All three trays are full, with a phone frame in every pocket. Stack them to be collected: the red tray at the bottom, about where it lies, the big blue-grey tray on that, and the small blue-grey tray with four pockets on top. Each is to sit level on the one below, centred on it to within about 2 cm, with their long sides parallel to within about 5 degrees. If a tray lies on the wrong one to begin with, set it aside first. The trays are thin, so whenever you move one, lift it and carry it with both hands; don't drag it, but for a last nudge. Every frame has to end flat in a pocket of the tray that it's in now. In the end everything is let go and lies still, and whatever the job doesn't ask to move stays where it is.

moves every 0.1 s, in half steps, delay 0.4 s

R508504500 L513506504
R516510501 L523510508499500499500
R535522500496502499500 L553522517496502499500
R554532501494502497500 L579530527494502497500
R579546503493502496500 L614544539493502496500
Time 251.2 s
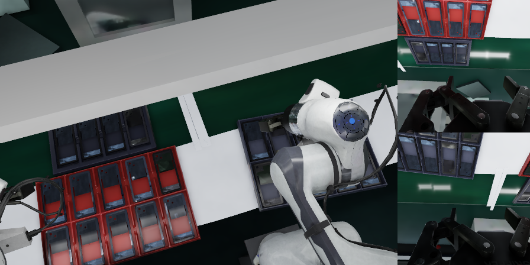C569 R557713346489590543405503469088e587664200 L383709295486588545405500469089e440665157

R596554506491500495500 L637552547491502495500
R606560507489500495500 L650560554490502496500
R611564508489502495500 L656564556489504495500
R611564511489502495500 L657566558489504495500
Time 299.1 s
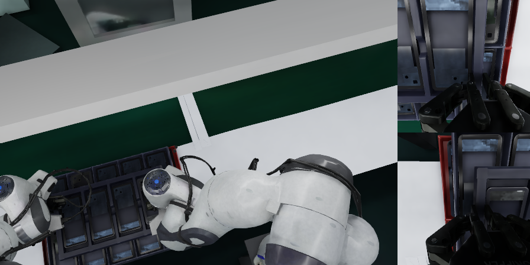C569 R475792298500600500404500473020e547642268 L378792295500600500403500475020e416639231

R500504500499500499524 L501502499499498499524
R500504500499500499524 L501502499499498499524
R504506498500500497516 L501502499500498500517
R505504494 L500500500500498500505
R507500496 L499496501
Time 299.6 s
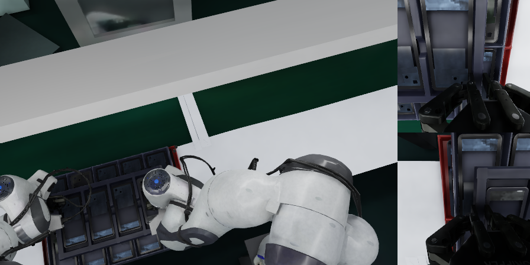C569 R475792298500600500404500473024e547642269 L378792295500600500403500475023e415639231

R507500496 L499496501
R507500496 L499496501
R507500496 L499496501
R507500496 L499496501
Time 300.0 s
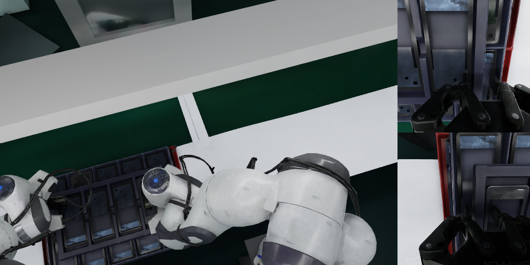C569 R474793299500600500404500474044e546642269 L378793295500600500403500474044e415640231

R507500496 L499496501
R507500496 L499496501
R507500496 L499496501
R507500496 L499496501
R507500496 L499496501
R507500496 L499496501
R507500496 L499496501
R507500496 L499496501
R507500496 L499496501
R507500496 L499496501
R507488496 L499484501
R507476496 L499472501
R508446494 L500442500
R510418493 L500414497
R515380484 L504376487
R522352474 L509346479
R530350462 L517344467
R535360451 L526354458507500498500
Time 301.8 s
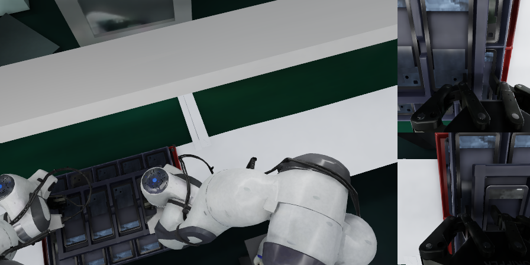C569 R473792299500600499404500474044e547641268 L378791296500600499403500474044e417639230

R537392449 L530386460508500497500
R538422454 L531418461508502497500
R536456465 L527452471507502496500
R532478472 L523472481507504496500
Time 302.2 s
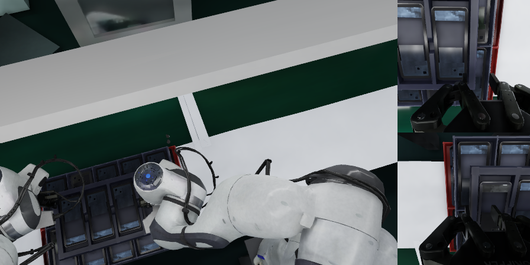C569 R473775298502600500404502473044e559639262 L378775294499600497404498473044e426638217

R529488478 L519484488505504494500
R525490479 L518486492505504494500
R523490481 L517486494505502494500
R522488480 L517486494505502494500
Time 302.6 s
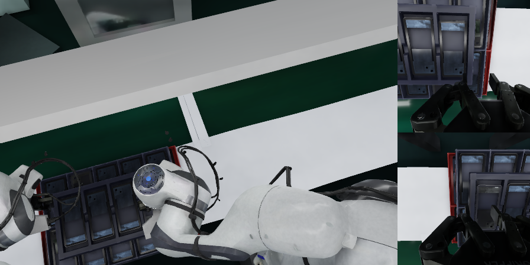C569 R475764294501600501404501472044e569638256 L379764290497600498404497472044e435639204

R521488484 L513486493505502494500
R517486491 L510486493
R510488498 L504490493
R506494503 L501494496
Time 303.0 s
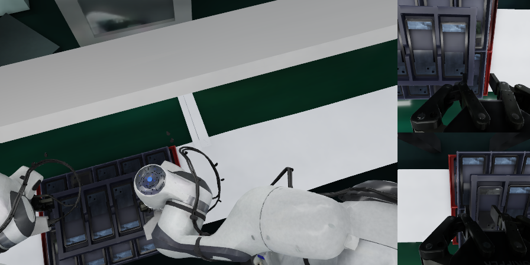C569 R476765293501600500404501473044e571638256 L380764290498600498404498473044e436640203

R502498507
R499504507
R497504506 L497504503
R496504502 L497504503
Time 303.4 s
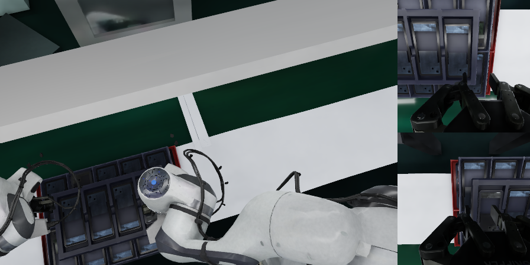C569 R478763291501600500404501473044e574638254 L382762289500600501404500474044e438640200

R494504500 L497504503
R494504500 L497504503
R496504502 L497504503
R496504502 L497504503
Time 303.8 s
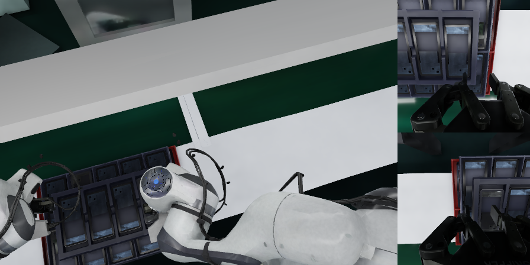C569 R479762292501600500403500474044e575638253 L382762288500600501404500474044e439641199

R496504502 L497504503
R494504503 L497504503
R494502503 L497502503
R494500503 L496500504
R492498503 L496498504
R493496502 L496498504
R494498503 L496498504
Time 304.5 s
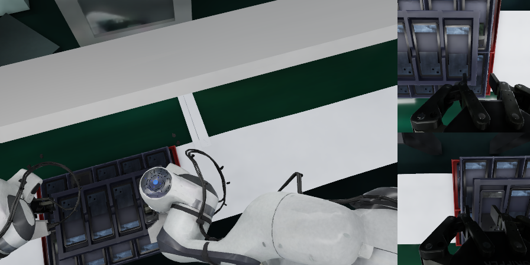C569 R479763291501600500404501474044e574638253 L382762288500600501404501474044e439641199

hold
hold
hold
hold
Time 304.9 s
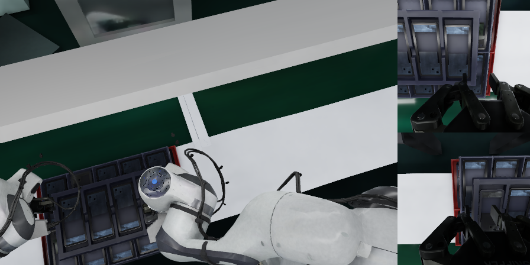C569 R478763291501600500404501474044e574638253 L382762288501600500404501473044e438640200

hold
hold
hold
hold
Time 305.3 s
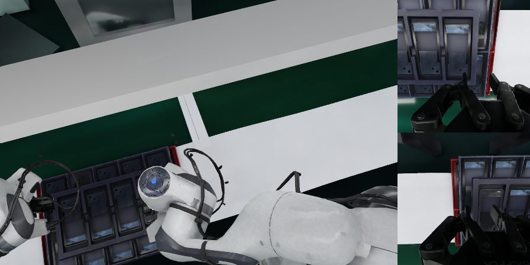C569 R478763292501600500403501474044e574638254 L382762289501600501404501473044e438640200

hold
hold
hold
hold
